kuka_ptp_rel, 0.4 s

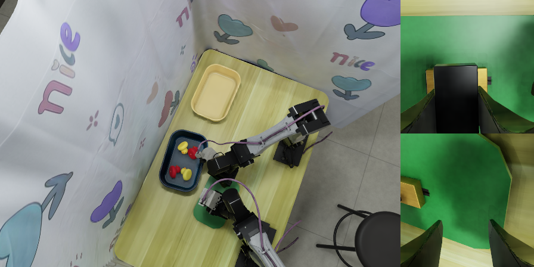R joints 46 91 50 -26 -7 55, 191 39 44, 19 37 -91, -9 -92 -39, 38. L joints -38 48 24 -28 -20 -29, 193 131 61, 66 -9 -75, -7 -100 6, 30. Camera 234 183 1348, 9 -22 -97, -93 -38 0

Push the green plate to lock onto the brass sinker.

R: PTP_REL {A1 0.01, A2 0.00, A3 0.10, A4 -0.13, A5 -0.31, A6 0.05}
R: GRIP(37.5)
L: PTP_REL {A1 0.24, A2 -0.21, A3 -0.07, A4 -0.03, A5 0.28, A6 0.14}
L: GRIP(0.0)
